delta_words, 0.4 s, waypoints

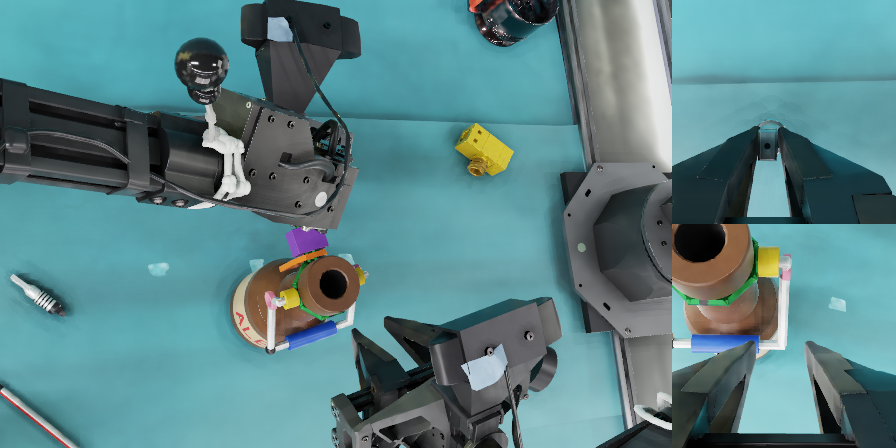R 261 559 55, -22 74 64, 94 -2 35, 25. L 153 638 243, -9 86 50, 100 5 8, 9. Camera 696, 36 90 23, 93 -37 0

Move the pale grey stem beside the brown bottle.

R right 1 down 1 away 1 tipnear 1 open 1 L right 19 up 4 away 6 ccw 3 tipright 1 close 9
